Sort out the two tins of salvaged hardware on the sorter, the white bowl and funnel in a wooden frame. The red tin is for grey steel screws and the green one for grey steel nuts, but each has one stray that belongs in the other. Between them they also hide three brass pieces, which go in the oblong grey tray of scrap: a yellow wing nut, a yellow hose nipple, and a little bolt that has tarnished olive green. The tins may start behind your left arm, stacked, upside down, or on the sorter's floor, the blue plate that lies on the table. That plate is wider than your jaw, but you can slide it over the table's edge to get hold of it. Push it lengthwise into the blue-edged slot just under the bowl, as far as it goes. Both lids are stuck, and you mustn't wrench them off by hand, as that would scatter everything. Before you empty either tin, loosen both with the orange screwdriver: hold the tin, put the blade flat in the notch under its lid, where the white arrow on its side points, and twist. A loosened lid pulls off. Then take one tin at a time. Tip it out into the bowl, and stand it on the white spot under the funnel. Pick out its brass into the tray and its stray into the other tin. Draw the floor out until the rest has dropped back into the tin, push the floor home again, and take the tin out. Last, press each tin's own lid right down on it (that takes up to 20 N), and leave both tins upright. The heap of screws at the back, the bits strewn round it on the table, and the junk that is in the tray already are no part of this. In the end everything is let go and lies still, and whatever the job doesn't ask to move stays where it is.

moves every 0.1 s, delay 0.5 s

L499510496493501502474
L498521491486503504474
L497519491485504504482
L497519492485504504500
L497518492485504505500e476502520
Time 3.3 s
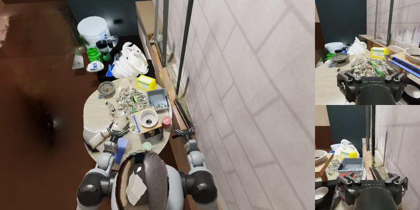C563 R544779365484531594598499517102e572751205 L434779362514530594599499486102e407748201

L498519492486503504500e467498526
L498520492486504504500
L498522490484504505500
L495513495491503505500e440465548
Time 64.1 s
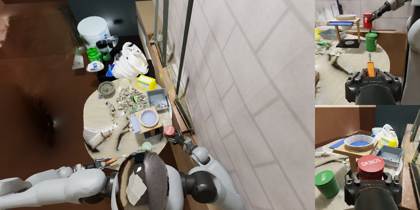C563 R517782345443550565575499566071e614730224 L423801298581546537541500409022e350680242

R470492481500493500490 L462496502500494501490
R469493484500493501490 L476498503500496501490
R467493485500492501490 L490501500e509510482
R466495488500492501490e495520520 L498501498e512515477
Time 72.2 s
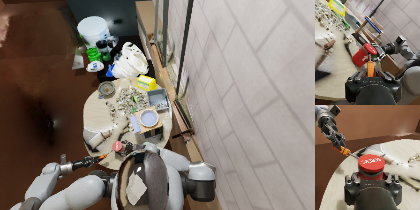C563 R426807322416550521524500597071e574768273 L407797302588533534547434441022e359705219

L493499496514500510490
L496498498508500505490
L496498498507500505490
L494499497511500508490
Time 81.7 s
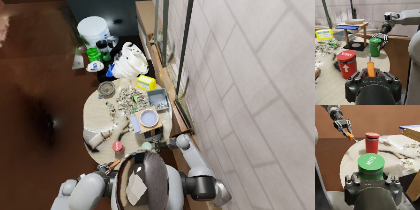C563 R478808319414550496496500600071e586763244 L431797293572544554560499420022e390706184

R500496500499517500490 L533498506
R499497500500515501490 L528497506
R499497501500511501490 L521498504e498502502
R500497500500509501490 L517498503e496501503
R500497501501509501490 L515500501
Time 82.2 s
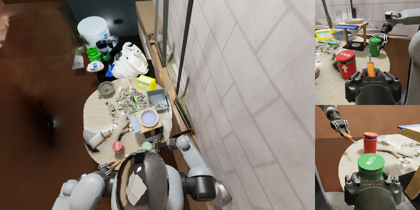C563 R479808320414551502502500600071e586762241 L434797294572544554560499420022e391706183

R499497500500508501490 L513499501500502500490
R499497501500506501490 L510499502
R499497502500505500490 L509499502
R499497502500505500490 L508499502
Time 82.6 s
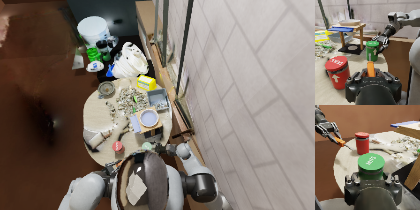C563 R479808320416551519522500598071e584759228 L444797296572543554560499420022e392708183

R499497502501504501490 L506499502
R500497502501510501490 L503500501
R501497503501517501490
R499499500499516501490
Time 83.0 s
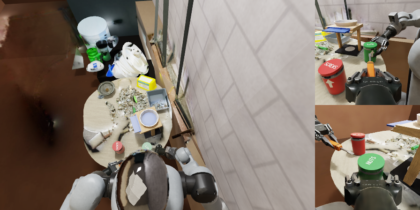C563 R479808320418551527531500595071e581758221 L449797297573544553559499419022e392709184

R499502500499514501490
R499502501500508501490
R498501497
hold
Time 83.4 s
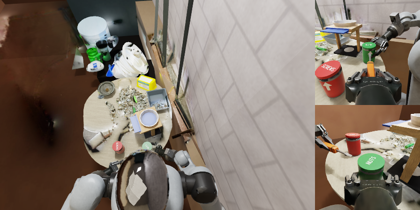C563 R479808322422551537543499590071e578756215 L451797297573544552559499419022e392710184

hold
L504500504
L508500508
L510499510
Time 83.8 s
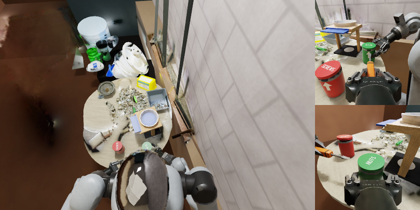C563 R479808322429550549556500583071e571752206 L451797297573544552559499419022e392710184

L509499509500501499490
L507499506
L506499504
L506499503
L505499503
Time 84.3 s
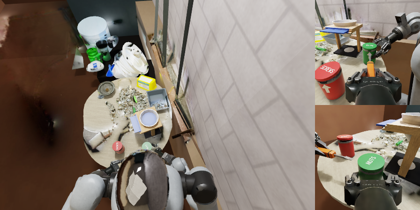C563 R479808322429550549556500583071e571752206 L452797299573544552559499419022e392712184

L505499503
L506500504
L506499504
L503499501
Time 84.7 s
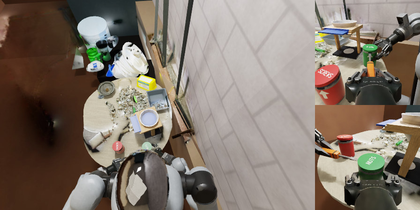C563 R479808322429550549556500583071e571752206 L455797302574543552558498419022e392715186

hold
hold
hold
L501499500507501504490
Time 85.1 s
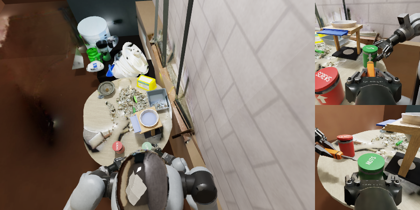C563 R479808322429550549556500583071e571752206 L457797303574543552558498419022e392717187

L501499501513501508490
L501499500514500509490
L501499500514500509490
L501499499514499508490
L501500499514499508490
L500500500514500509490e512494492
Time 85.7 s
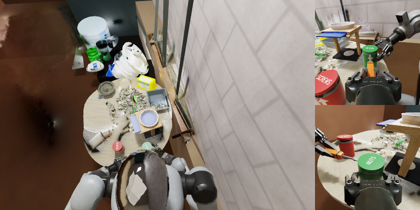C563 R479808322429550549557500582071e570752206 L457797304572543554557507418022e394717185

L500500500514500509490e505493496
L500500499514500508490
L500500499513499508490
L500500499513499508490e504497497
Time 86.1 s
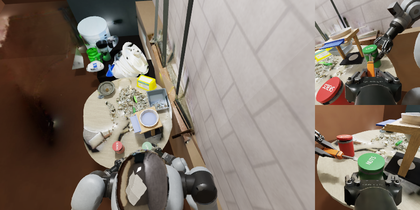C563 R479808322429550549557500582071e570752206 L457797304566541563554533423022e403715180

L500500499514499508490e493496501
L499501497502500501490
L498502495488500492490
L496500496485501491490e453486518
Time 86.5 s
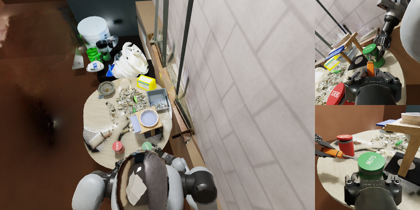C563 R479808322429550549557500582071e570752206 L457796304560536572547557432022e408714178

L495500497486501492490e451485521
L497501494486502491490
L496500494486501491490
L493501494486501492490
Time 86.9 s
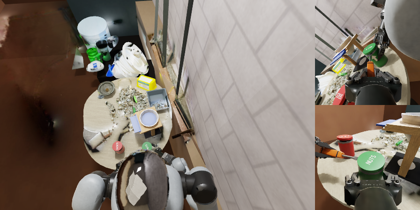C563 R479808322429550549557500582071e570752206 L457796304557531576544566440022e409713177

L493500494486501492490
L493501495486501492490e471488522
L494501495487501492490e473489522
L494502495491501496490
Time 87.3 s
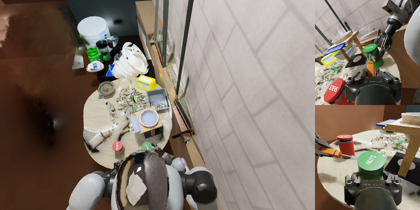C563 R479808322429550549557500582071e570752206 L455796302563538567554541426022e390707185

L493504495491501496490
L493502495488500493490
L492504496491500496490
L495504497496501499490
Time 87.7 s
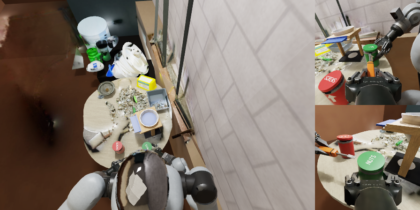C563 R479808322429550549557500582071e570752206 L453796301569541559558517420022e379702192

L498503498
L498503499
L498502499
L498502500
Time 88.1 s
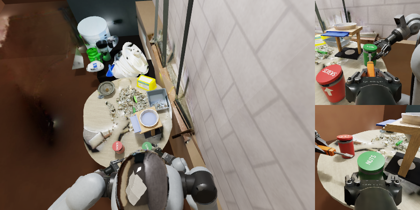C563 R479808322429550549557500582071e570752206 L452795299574542553558501419022e372700198

L498502500
L498502499
L498502499
L498502500
L498502500
L498502499
L498502499
L498502499
L499512498500507501490
L500522495500514501490
L499527497501517501490
L499528496500517500490
L501526497500515501490
L504524498500513501490
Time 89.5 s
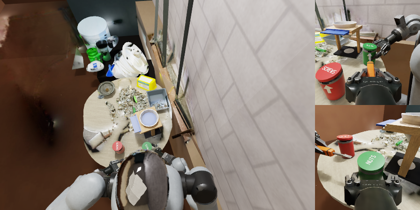C563 R479808322429550549557500582071e570752206 L451797298575543550556498417022e370700200

L513516501500509500490
L519512504500506501490
L522509503500504500490e519533491
L521508504500503500490e525535484
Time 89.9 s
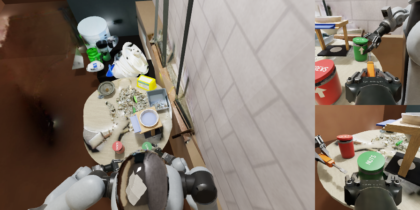C563 R479808322429550549557500582071e570752206 L453805297584542533537499407022e363708212

L511509505
L502509504
L498511500e518516488
L499508499e522518484
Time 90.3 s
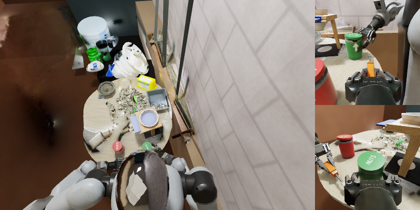C563 R479808322429550549557500582071e570752206 L459812297588543519522500402022e363719220

L499504503500498499524
L498502503500499500524
L498502501500500500519
L499501501500500500505
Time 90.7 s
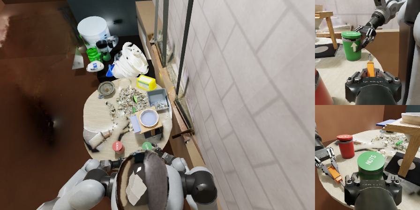C563 R479808322429550549557500582071e570752206 L463816298588544517519500402022e370728217

hold
hold
hold
L497479501500500500539
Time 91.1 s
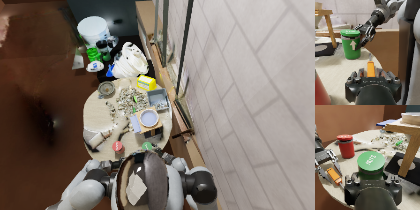C563 R479808322429550549557500582071e570752206 L463817298589543518520499402042e375732213

L495457502500500500539
L501447505501500501527
L507447507501500500509
L512458513501499499500
L513472519501498500500
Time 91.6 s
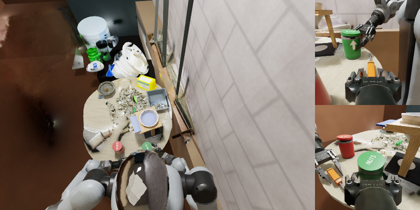C563 R479808322429550549557500582071e570752206 L463816298588543518521499402050e374731213

L515484522
L514491521501498500500
L511496516
L507497508
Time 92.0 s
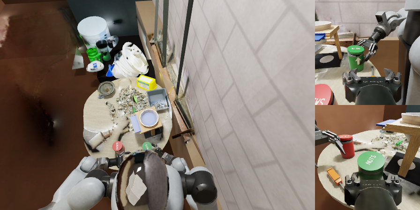C563 R479808322429550549557500582071e570752206 L463797301588543520522499403083e370722211

L505498508500499500500
L506499509
L506497509501498500500
L505498507
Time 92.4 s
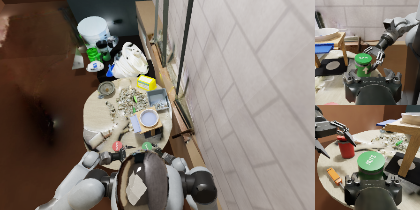C563 R479808322429550549557500582071e570752206 L468792309587544523525499403084e369724214

L505498505
L505498507
L504498507500499499500
L503499505
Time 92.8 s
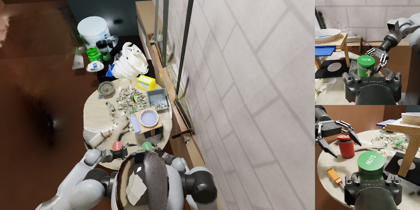C563 R479808322429550549557500582071e570752206 L470791313587544524527500404084e369727217

L501501503
hold
hold
hold
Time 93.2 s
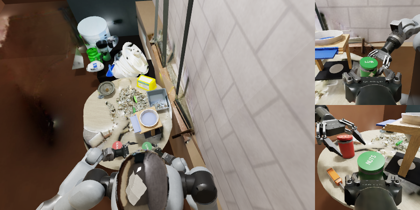C563 R479808322429550549557500582071e570752206 L471790316587543525528500404084e370729218

hold
hold
hold
L513506503505500502500
